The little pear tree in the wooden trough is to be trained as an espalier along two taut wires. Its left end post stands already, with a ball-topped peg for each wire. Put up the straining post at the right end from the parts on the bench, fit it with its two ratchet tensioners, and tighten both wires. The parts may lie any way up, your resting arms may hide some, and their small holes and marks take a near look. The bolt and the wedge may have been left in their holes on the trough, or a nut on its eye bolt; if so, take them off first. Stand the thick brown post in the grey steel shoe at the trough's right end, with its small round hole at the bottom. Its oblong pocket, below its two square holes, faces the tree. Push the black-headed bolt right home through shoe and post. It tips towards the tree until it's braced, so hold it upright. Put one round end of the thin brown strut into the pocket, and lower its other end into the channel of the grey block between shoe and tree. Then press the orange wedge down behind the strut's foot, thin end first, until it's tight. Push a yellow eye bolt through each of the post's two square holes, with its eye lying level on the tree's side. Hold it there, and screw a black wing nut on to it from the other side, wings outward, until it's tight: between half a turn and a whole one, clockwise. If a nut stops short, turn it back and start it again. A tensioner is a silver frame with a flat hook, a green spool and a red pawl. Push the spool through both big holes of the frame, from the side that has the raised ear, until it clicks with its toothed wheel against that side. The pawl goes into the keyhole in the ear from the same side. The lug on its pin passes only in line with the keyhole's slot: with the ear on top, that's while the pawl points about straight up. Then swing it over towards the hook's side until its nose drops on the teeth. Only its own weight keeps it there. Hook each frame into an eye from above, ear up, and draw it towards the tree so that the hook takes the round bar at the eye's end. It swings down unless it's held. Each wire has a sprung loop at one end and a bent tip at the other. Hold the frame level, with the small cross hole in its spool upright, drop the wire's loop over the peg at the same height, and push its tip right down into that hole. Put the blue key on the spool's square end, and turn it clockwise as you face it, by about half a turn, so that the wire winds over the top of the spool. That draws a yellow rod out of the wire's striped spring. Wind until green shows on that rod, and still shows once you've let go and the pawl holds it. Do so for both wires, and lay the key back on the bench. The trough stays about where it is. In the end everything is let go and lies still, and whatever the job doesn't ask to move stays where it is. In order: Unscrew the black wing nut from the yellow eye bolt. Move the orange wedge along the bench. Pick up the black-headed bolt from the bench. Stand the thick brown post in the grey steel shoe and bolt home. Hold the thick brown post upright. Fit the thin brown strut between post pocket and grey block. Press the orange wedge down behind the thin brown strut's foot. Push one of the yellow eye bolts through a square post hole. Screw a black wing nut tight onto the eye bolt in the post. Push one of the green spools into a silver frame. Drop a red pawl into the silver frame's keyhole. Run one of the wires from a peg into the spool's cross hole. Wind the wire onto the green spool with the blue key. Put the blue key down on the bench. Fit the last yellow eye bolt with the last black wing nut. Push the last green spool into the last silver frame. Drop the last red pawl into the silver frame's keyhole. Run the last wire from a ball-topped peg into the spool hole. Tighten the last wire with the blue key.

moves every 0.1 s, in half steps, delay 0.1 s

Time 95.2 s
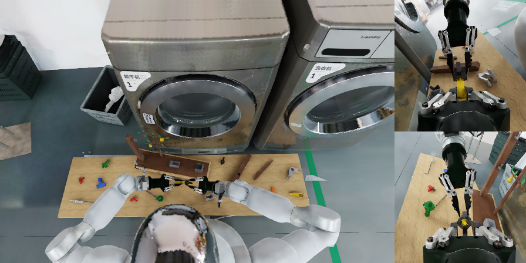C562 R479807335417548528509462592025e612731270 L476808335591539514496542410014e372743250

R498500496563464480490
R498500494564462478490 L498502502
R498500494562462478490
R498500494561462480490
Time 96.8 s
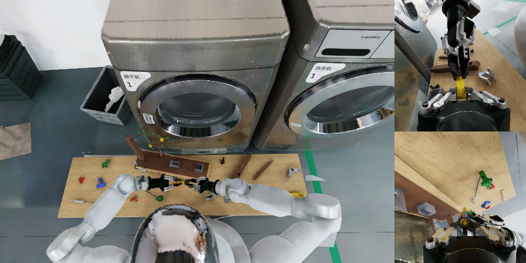C562 R478806335416547527459479411025e612722280 L475809335591538514496542409014e373744250

R502506496562462478490 L496500502
R502506496562464478490 L496500502
R502506496533480488490
R504506496506496496490
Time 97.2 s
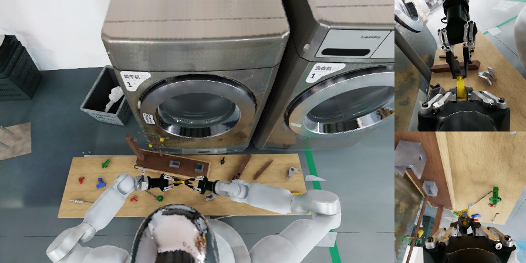C562 R478806335416547526481520404025e611720283 L475809335591538514496542410014e373744250

R504506496
R504506496
R504506496
R504506496
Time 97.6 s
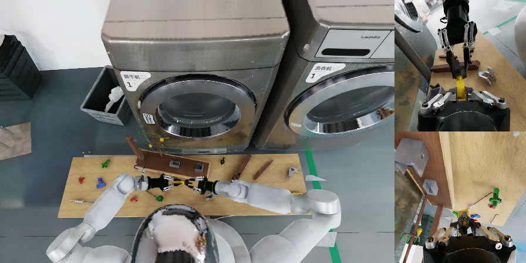C562 R478806335416548526481521404025e611720283 L475809335591538514496542409014e373744250

R504506498
R504504498
R504504498
R504504498 L494502504
R502504498 L490506505
R502504500 L492504505
L492504503
L490504505
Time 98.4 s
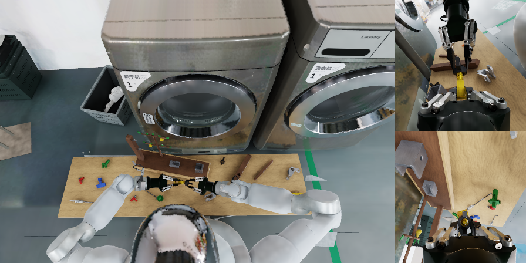C562 R478806334416548526481520404025e611720283 L473810336591538514496543410014e373744250

L492504503
R498496500 L494506500
R496494502 L492512495
R496494502 L492512497
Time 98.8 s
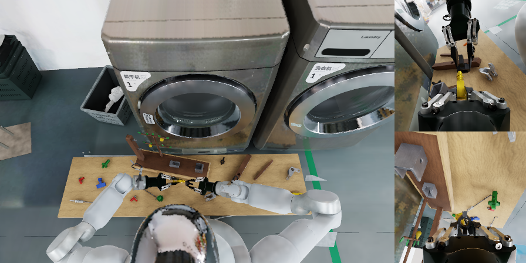C562 R479807334417549526481520404025e611720283 L471810337591538515497543410014e373744250

R496494502 L492512497
R498496502 L492512497
L494510496
L496510496e508510495
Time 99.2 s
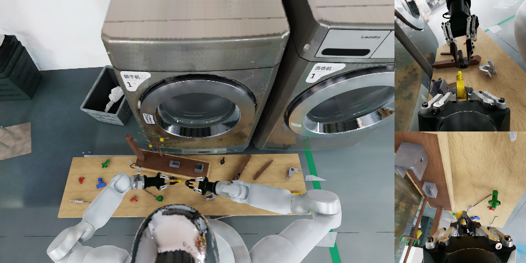C562 R478807334417548526481520404025e611720283 L469812338591538515497543410014e373744250

L496510496e508510495
L498510494
L499508492
L501508490
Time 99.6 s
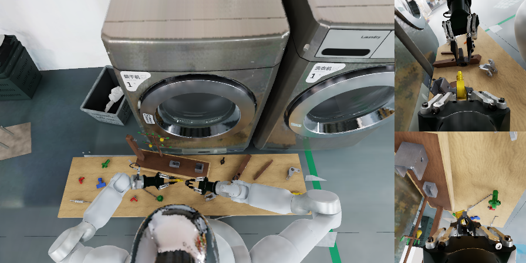C562 R478807334417548526481520404025e611720283 L468812338591538515497543410014e374745250

L501508492
L501508492
L501506492
L503506492
L502504494
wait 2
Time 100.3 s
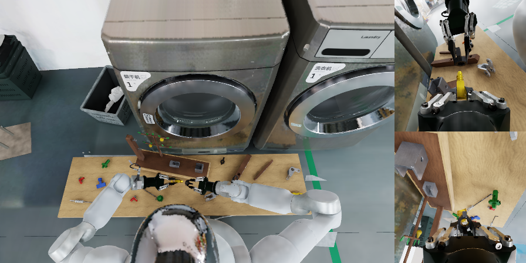C562 R478807334417548526481520404025e611719283 L468813337591538514496543410014e374745250

hold
R524498508495500486490 L480518499491496513490
R547498515490498469490 L460536499484492527490
R559496524490498465490 L454538501484492533490
R557502522492498467490 L458534501484492531490
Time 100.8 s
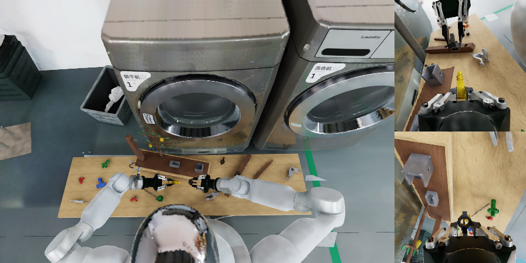C562 R486807337426564522486517402025e612714285 L462820337583555514495532406014e371743250

R557514522492498465490 L458534499484492531490
R557522520490498465490 L454536499484492531490
R555528520490498465490 L456534499484492531490
R557534522490498465490 L454536501484492531490
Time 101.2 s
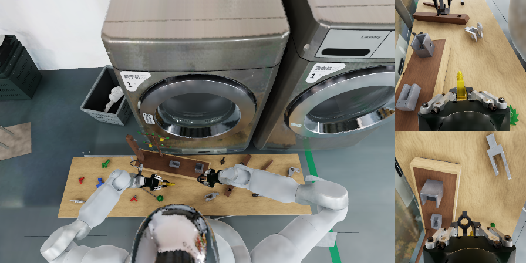C562 R496810340442580517491514401025e612709288 L453827337569572511495520402014e370740252

R555540520490496465490 L458536501484492529490
R557546522490498465490 L458538501484490531490
R533530514493498480490 L476522500491494517490
R531532512493498480490 L484518501493498512490
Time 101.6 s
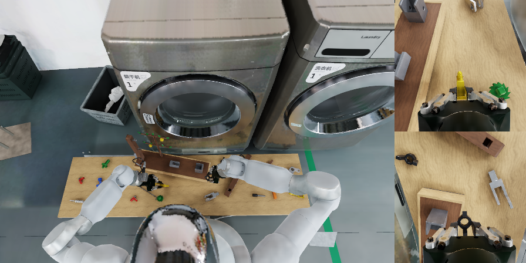C562 R507818344462592510496509400025e606706296 L444834336551586506498508400014e370739256

R547546515492498471490 L474528500491496517490
R535538514495498478490 L482520503493496512490
R535540512495498480490e461486539 L490518501496498506490
R545552513492498473490e449486547 L490524503498498506490
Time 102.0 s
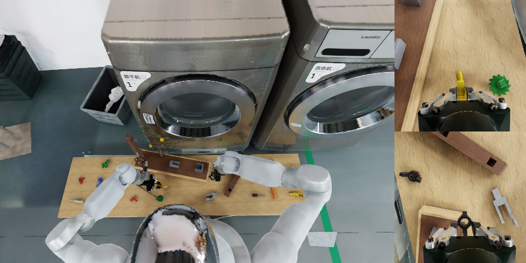C562 R515826347478597504499504400025e599705303 L440839336543590502500503400014e372740259

R543550513494498476490 L494522502498498506490
R531546510495500482490 L496516502
R529544510495500482490 L498512504
R526542508497498484490e454494531 L498512504
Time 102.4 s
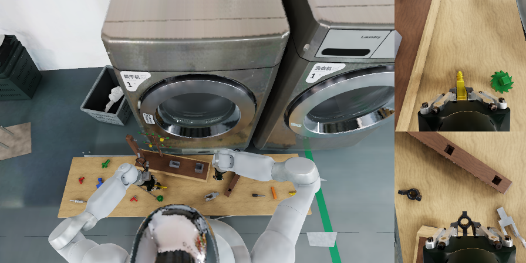C562 R522835349493600500500500400025e591705310 L440842336541591501501501400014e373742260

R516526505499500492490e466486524 L498508502e508510497
R516522505498500494490 L498506502e506510494
R514524503498500494490 L500506502
R510524501 L500506502
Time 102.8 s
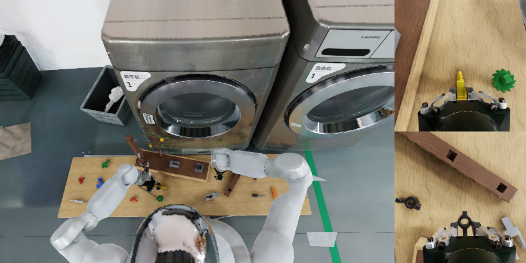C562 R524840350498600498500498400025e585704314 L440844336541591502501501400014e374743259

R510520501500500496490 L500504502
R508512501e481488513 L498504500
R506512500e479484515 L498504500
R508514503 L498504500
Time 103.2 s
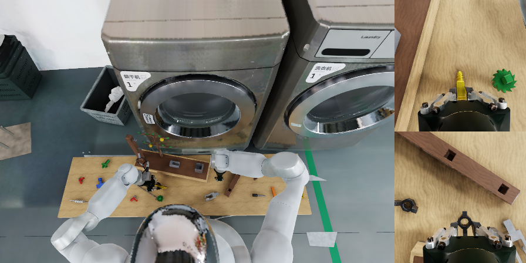C562 R524843350499600499500499400025e582704315 L440844337541591502501501400014e375743260

R508516501 L498504500
R504514500
R504512500
R504508500e487492507
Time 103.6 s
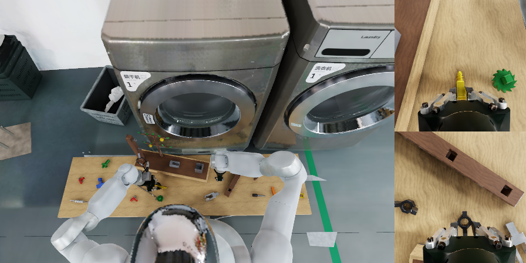C562 R525845350499600498500498400025e580704316 L440844337541591502501502400014e375743260

R504504500e489490507
R508502503
R506502500
R504502502
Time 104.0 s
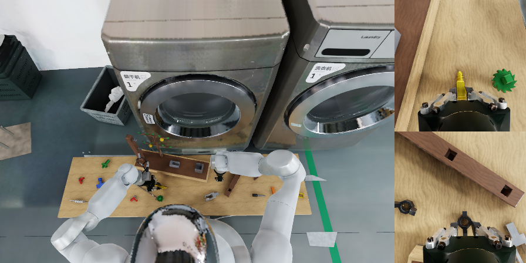C562 R525845350499600498500498400025e579703317 L440844337541591502501502400014e375743260

hold
hold
hold
hold
R500500500500500500514 L498504500500498500514
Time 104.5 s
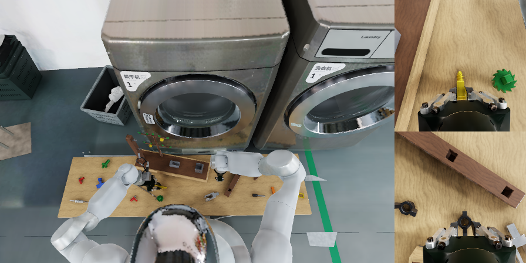C562 R525845350499600499500499400025e579703317 L440844337541591502501502400014e375743260

R500500500500500500511 L498504500500498500511
R500500500500500500509 L498502500500500500509
hold
hold
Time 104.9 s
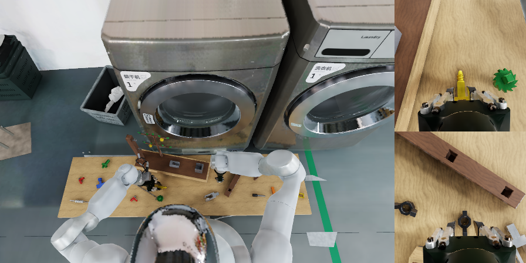C562 R525845350500600499500499400034e580703317 L440844337541591502501502400023e375743259

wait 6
R502476498
R506454498500502500500
R520446495498512500500
R533452488498520500500e531452490
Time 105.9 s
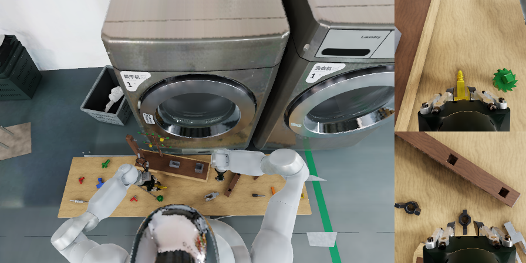C562 R527840350500600499498499400034e582699316 L440844337541591502501502400024e375743259

R551458485498526500500e539452485
R567466482498530496500
R547482485498520498500
R541484487500522500500e525472484
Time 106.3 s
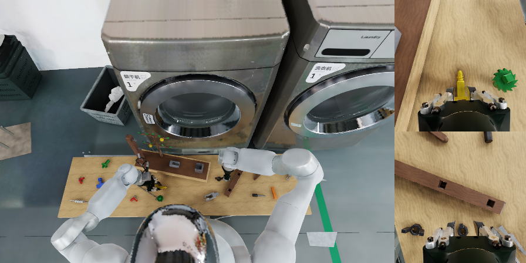C562 R537832347501600497479497402034e590691312 L440844337541591502501502400024e375743259

R555480486500532500500e531464480
R551488485498520498500
R551492483498522498500
R559486482498532498500
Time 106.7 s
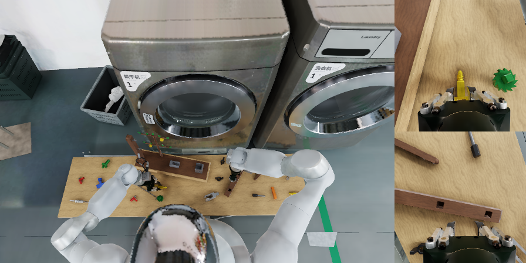C562 R545829345500600497463497407034e595687309 L440844337541591502501502400024e375743259

R545490489500522498500e513468489
R543492491500524500500e506462494
R563492482498530498500
R549498483498520498500
